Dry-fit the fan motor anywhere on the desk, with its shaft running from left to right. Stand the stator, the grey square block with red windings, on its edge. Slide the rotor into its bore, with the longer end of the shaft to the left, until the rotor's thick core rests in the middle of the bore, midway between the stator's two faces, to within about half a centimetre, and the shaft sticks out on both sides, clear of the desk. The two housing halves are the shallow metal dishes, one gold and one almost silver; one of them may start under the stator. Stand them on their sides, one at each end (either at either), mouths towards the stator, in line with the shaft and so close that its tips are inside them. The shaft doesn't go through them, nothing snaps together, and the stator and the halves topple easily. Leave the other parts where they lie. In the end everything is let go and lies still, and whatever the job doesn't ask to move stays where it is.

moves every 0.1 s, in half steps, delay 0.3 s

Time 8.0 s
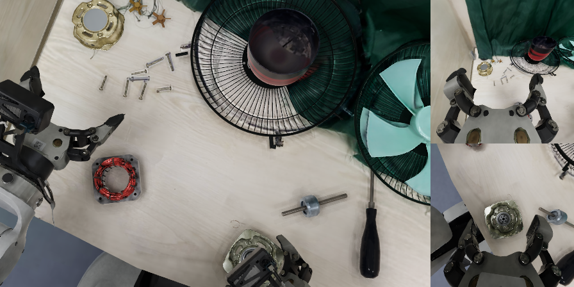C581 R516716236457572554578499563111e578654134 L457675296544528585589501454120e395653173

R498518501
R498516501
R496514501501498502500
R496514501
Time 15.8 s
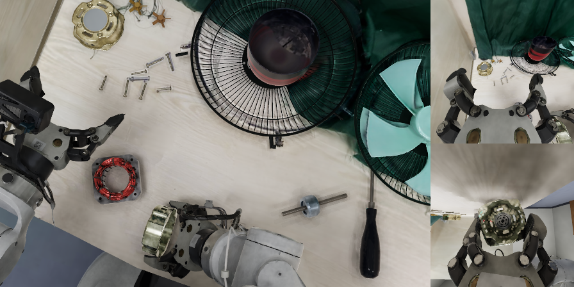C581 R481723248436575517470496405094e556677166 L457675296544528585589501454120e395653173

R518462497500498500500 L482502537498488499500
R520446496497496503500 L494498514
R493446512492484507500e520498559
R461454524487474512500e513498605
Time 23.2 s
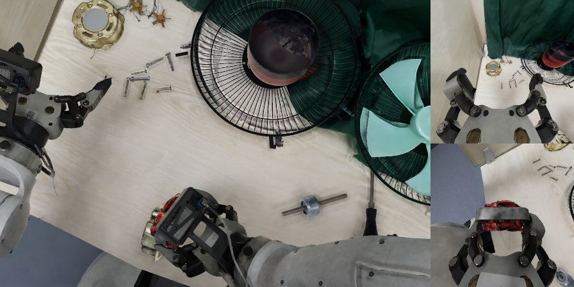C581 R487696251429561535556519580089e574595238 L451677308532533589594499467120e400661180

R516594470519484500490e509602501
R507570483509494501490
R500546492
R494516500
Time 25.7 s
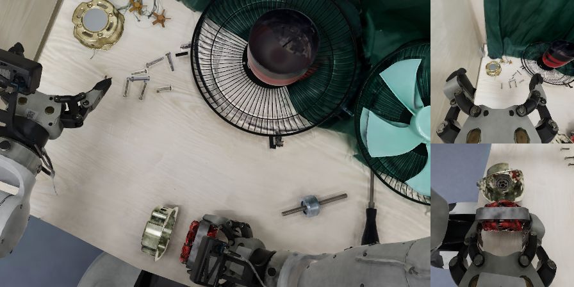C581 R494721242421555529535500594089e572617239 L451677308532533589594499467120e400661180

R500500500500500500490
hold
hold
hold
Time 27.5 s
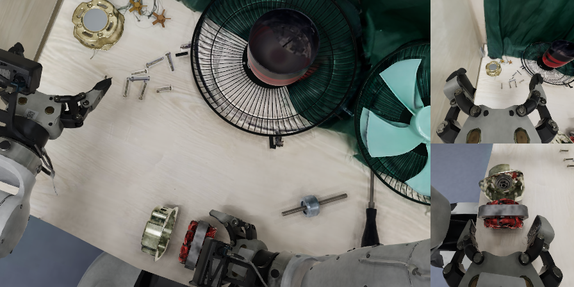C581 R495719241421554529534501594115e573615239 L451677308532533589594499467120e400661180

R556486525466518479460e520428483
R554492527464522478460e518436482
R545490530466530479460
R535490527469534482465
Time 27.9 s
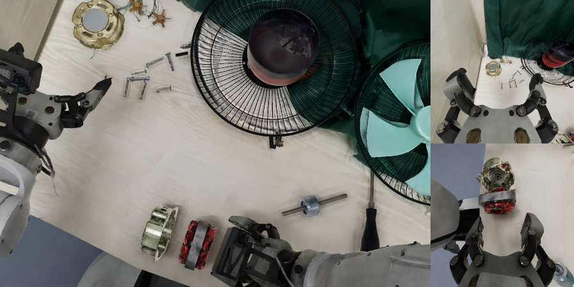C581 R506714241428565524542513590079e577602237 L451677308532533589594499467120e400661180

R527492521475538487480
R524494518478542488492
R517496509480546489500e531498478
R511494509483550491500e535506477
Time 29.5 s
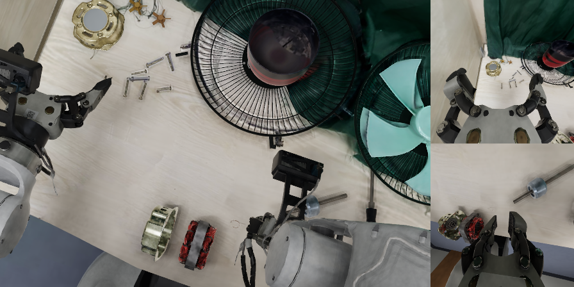C581 R525714253494598518593512465024e588602229 L451677308532533589594499467120e400661180

R505500509502552485500e457504532
R512498511503550482500
R509498510506550486500
R509500510507552488500
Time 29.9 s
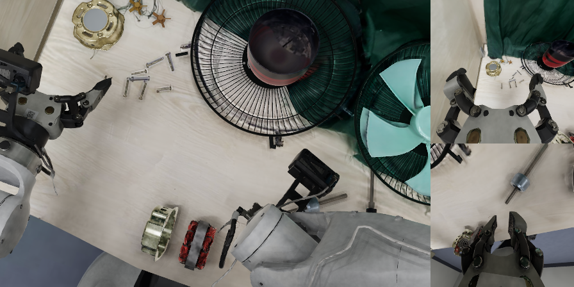C581 R527714254513598514573500431024e584608233 L451677308532533589594499467120e400661180

R507502508505546488500
R505500509505540488500
R501500504504528493500e467490516
R499500502503516497500e471478515
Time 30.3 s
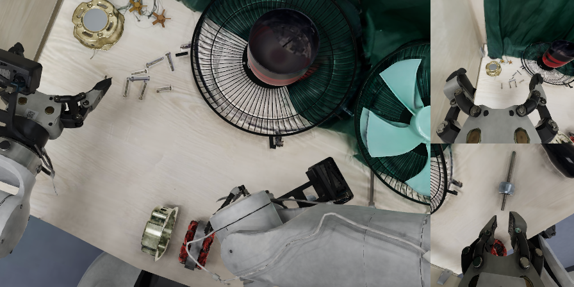C581 R531714255527596510545497411024e578610237 L451677308532533589594499467120e400661180

R504498505503506497500
R503498503
hold
hold
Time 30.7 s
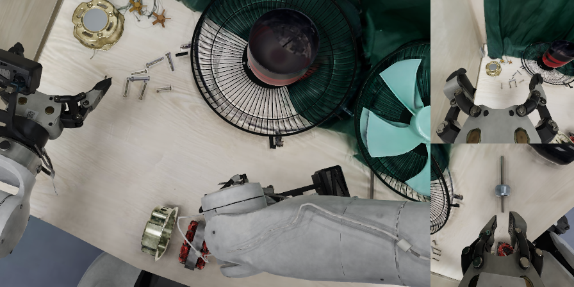C581 R531714256534594506525497403024e572610240 L451677308532533589594499467120e400661180

R500508500
R502516501
R502522499
R502522499e481496508
R502522499e478492509
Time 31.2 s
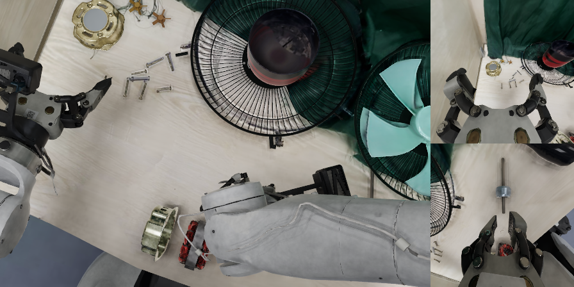C581 R532714256535594507524498403024e571610240 L451677308532533589594499467120e400661180

R505518503
R505518503499498498500
R502518499
R502516499
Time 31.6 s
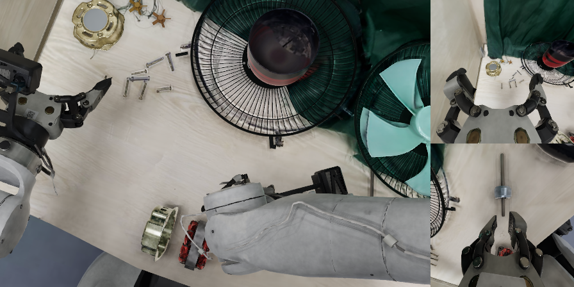C581 R532718256534594506524498403024e569610241 L451677308532533589594499467120e400661180

R501516498
R500516500
R499514498e489500504
R499508498500498500476e490496503
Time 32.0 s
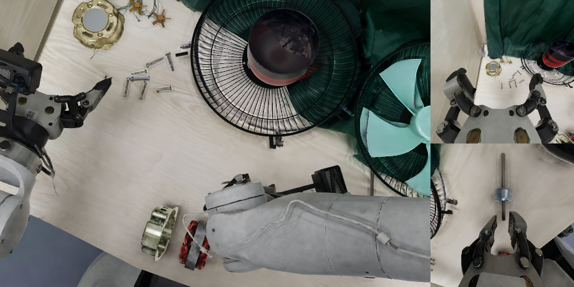C581 R533721257535593507525498403024e568611241 L451677308532533589594499467120e400661180

R502502499500498500476
R501500502500500500487
R501500502500500500495
R500500500500500500495
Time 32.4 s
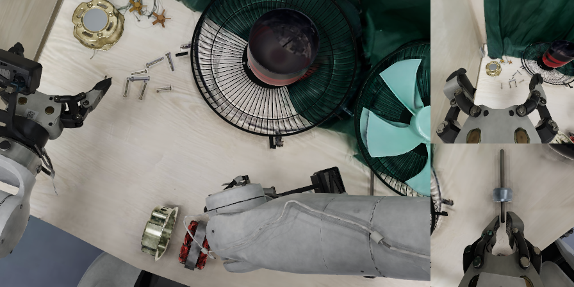C581 R533724256535593506525497403010e567612242 L451677308532533589594499467120e400661180

R498500501500500500495
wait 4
R500484500500498500495
R501466498502496501495
R501470496510480505495
R500484492515466508495
R502496480515458508495
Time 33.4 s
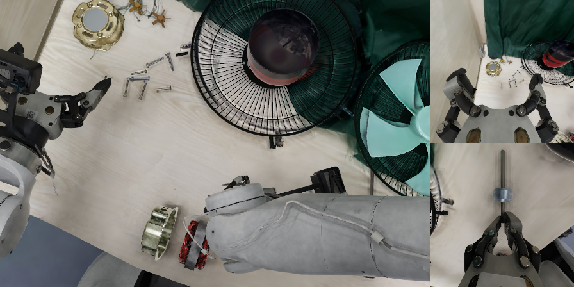C581 R533722256535594507526497404006e567611242 L451677308532533589594499467120e400661180

R505500482516454505495
R505500482517452501495
R505500482516452499495e509496495
R503500482515448495495e502498499
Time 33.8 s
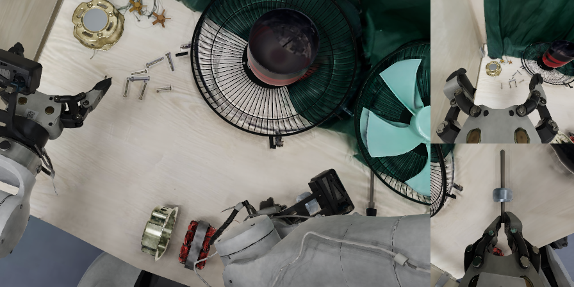C581 R532719255525593525549510414006e571606240 L451677308532533589594499467120e400661180

R505502484515450493495
R504502484514448490495
R503500491513446488495
R501500491511446488495
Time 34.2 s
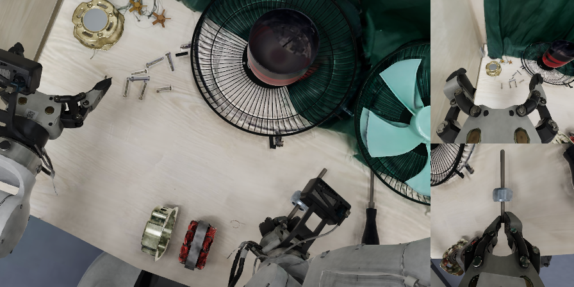C581 R532719252513589544577519439006e571605240 L451677308532533589594499467120e400661180

R504500493511446488495e479492506
R504500493509446487495e479490506
R506500492508448485495
R503498495507446483495
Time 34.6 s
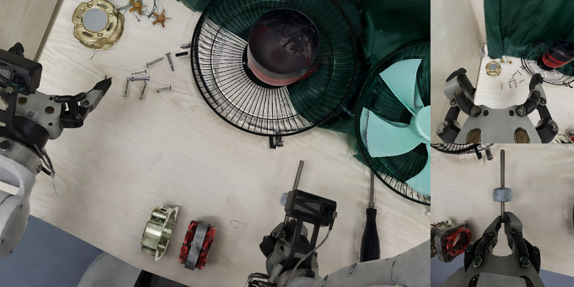C581 R530719250500583555595517475006e565603242 L451677308532533589594499467120e400661180

R503500495507446483495
R503498495505446484495e470484505
R505500494505446484495e480484502
R506498492504448484495
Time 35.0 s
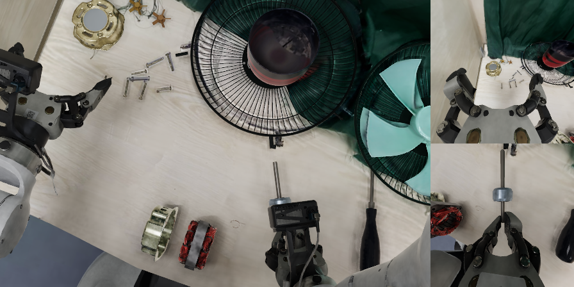C581 R530719248485581557599507515006e559601244 L451677308532533589594499467120e400661180

R509498487502446485495
R510498484500444487495e485478498
R511498482500446487495e499478496
R515496474499448490495
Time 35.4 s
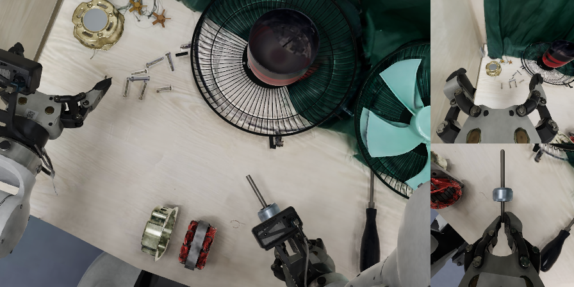C581 R529719246472582550585497552006e553598245 L451677308532533589594499467120e400661180

R515496460496446493495
R515498447494452500495e514492498
R511498440493456504495e539498496
R494504468495476506495
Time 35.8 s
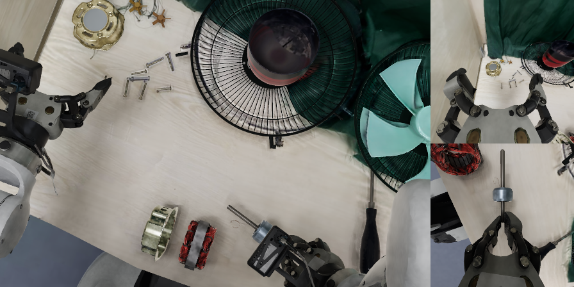C581 R530719239460585535557493582006e549594245 L451677308532533589594499467120e400661180

R473510494497490503495
R448508508
R434504516e518490497
R434500518e532488494
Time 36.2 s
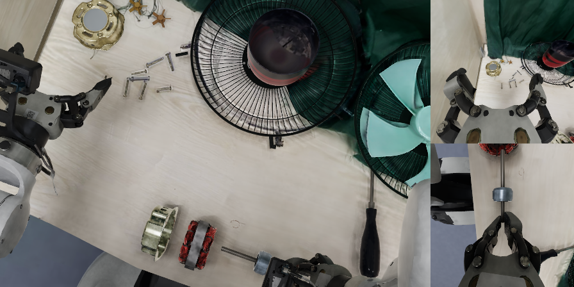C581 R530719231451585521535497594006e551594245 L451677308532533589594499467120e400661180

R441494525
R459494517
R474496510e516496497
R487498504e522498495
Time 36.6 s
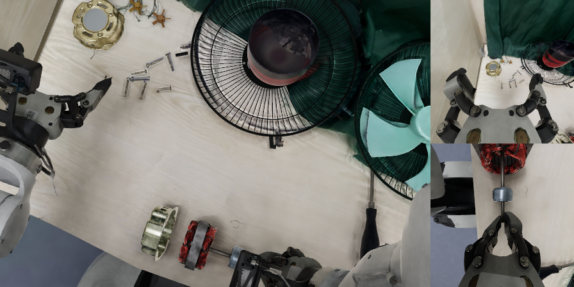C581 R519721233451585519534498594006e552594244 L451677308532533589594499467120e400661180

R493498504
hold
hold
hold
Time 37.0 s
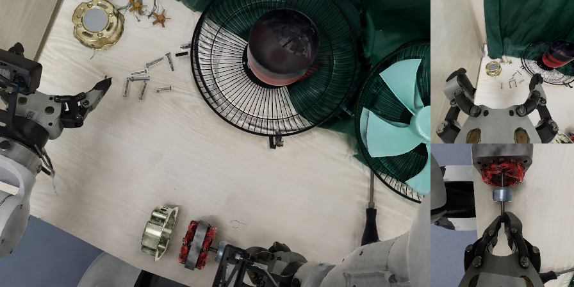C581 R515720235451585519534498594006e554593244 L451677308532533589594499467120e400661180

hold
R496500501
R492502502499500498495
R484502503
R478500505499498498495e508500500
R473500508e514502498
R470498511
R467498510
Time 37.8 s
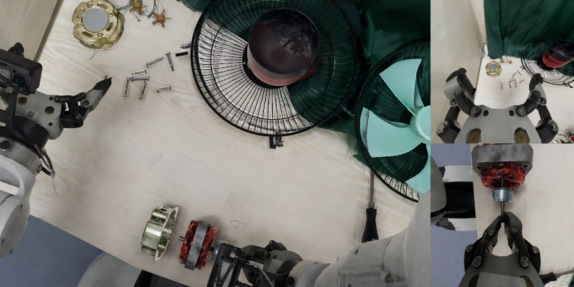C581 R513721235452585519534498594006e553593244 L451677308532533589594499467120e400661180

R469500509
R475502508e508508500
R483504505e515510500
R490504503
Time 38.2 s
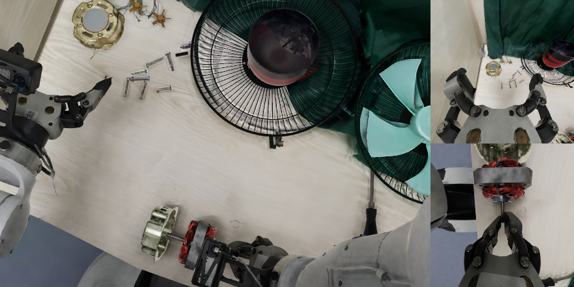C581 R507721237452586519534498594006e554593244 L451677308532533589594499467120e400661180

R496506501
R500504500
hold
hold
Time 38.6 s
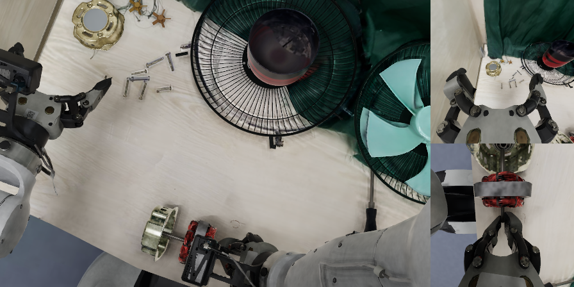C581 R504721238452585519533498594006e555595244 L451677308532533589594499467120e400661180

hold
R502502499500500500518 L502518512497500503486
R502502499500500500518 L502536527494498506486
R510500497500500500514 L502566554482496510491
R519498494 L501586573474494512500
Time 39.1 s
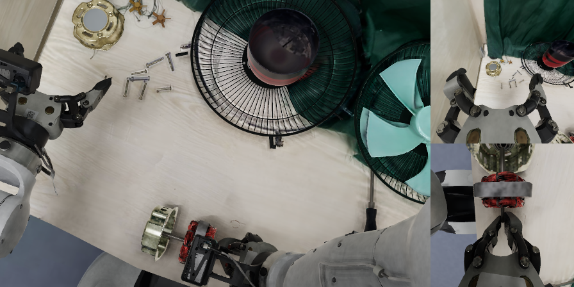C581 R504721238451585519533498594007e555595244 L451678308532533589594499467118e400661181

R538498488498504499500 L497590587467492508500
R553496488496510495500 L494592590459488502500
R564492489490526488500e549480483 L494584596456486505500
R565488493485540484500e558474476 L495578600455488510500
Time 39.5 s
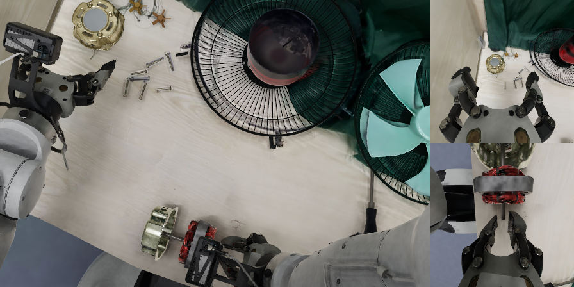C581 R507721237451585519534498594022e557595244 L451693319526549583595501470107e404668195

R560482496479546486500 L502554581466492511500
R554482498477546486500 L502534560478494509500
R552482501476548489500 L503518530489498504500
R547482498475546493500 L502504512
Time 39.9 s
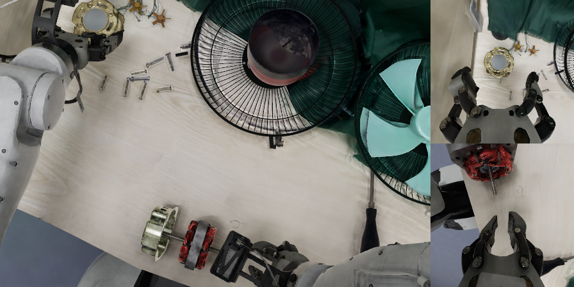C581 R519720235464591519553503585022e565591241 L450711337516574565598498479107e412672220

R544484499472546496500
R540486500470546499500e553484463
R540486507471546501500e555490462
R539486505471548501500
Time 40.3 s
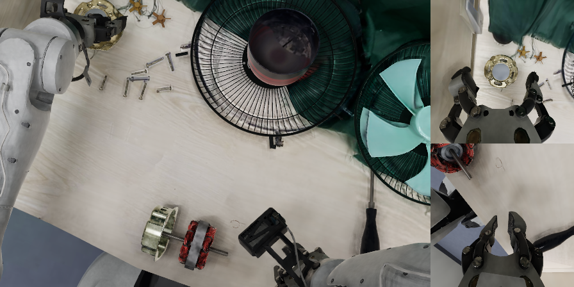C581 R529718235476596513576511564022e572586236 L450714343513580559598499481107e415671230

R555484508473548494500
R569480508476548489500
R570480510483538486500e529482466
R563482508490526486500e524484470
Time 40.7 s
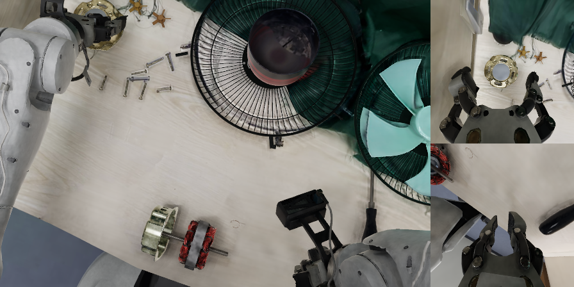C581 R539716234479598495594522527022e582583229 L450714343513580559598499481107e415671230

R533490506496514493500
R512496505
hold
hold
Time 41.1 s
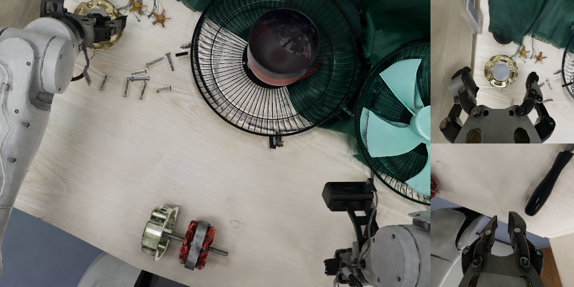C581 R551713235485598488599516503022e587580223 L450714343513580559598499481107e415671230

hold
L501508502
L501516504
L501520504
L503520503500498500500
L503520503
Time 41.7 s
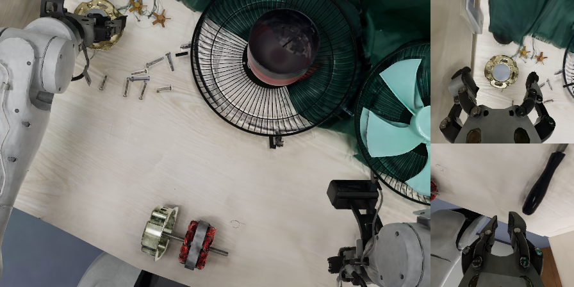C581 R552712236486598488599515501022e587579223 L450715344512580559598499481107e415671231

L505518503
L502516501500498500500
L502514501
L502516501
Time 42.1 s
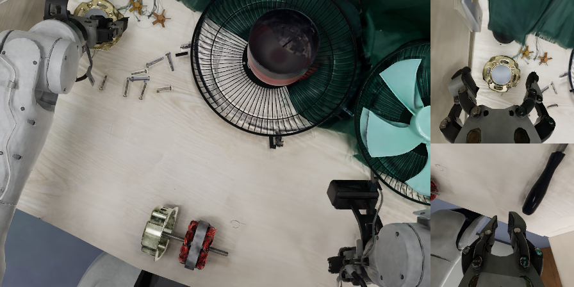C581 R552712236486598488599514501022e587579223 L450719344512580559598499482107e416671231

L501516504
L502512501500498500500
L502504501500498500460
L504502501500500500460
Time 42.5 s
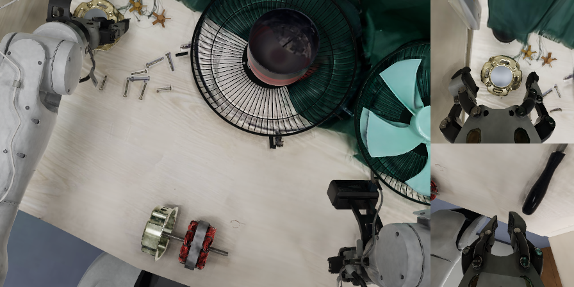C581 R552712236486598488599514501022e587579223 L450722345511580560598499483107e417671231

L502500501501500502460
L502500499501500502460
L501500498500500500460
L501500498500500500460
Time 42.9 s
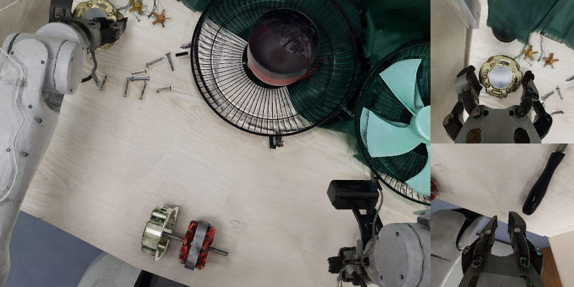C581 R552712236486598488599514501022e587579223 L450723345511580560599499483093e417671232

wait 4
L503484497500502500490
L508466491498504501490
L536462462494518502490
L562470431488532502490
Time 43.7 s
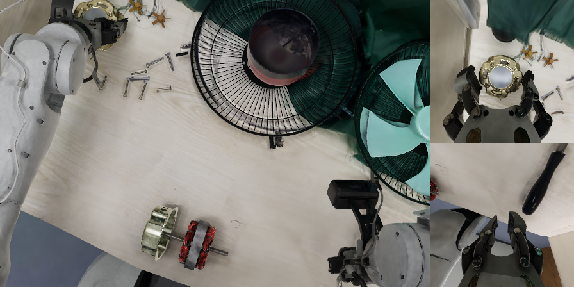C581 R552712236486598488599514501022e587579223 L450723345511580559599499483093e417671231

L578482407484540503490
L579484404486542502490
L583490401488542502490
L583494401489542499490
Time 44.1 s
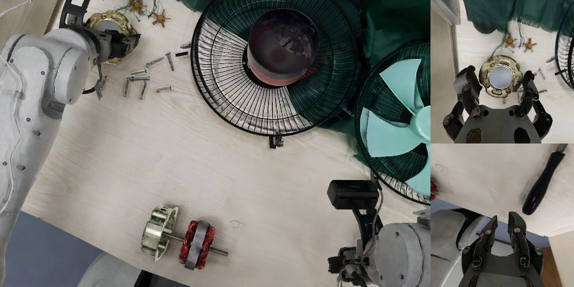C581 R552712236486598488599514501022e587579223 L459717334518584551595499468093e416672229

L582500398493542496490
L578502399494540495490
L577510395498540494490
L577512395501540491490e476498470
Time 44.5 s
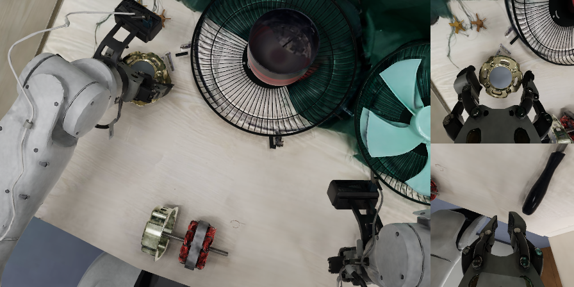C581 R552712236486598488599514501022e587579223 L476716314532588536581495442093e413672223

L578514394503540491490e475496474
L580510398506542492490
L588504404506546492490
L594498411508548491490
